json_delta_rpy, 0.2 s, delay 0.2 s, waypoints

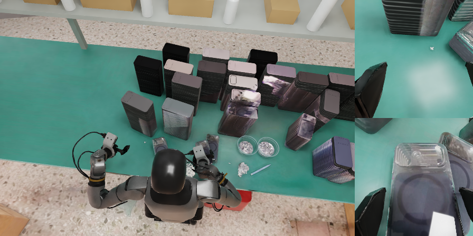R 247 -144 62, 76 -7 -65, 21 -91 35, 81. L 228 275 166, 72 -33 -61, -36 -93 7, 82. Camera -180 -28 1171, 50 3 -87, 7 -100 1

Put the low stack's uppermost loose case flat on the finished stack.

{"right": {"position": {"x": -0.8, "y": -2.5, "z": -5.7}, "rotation": {"roll": 0.5, "pitch": 0.6, "yaw": -0.3}, "grip": 1.00}}
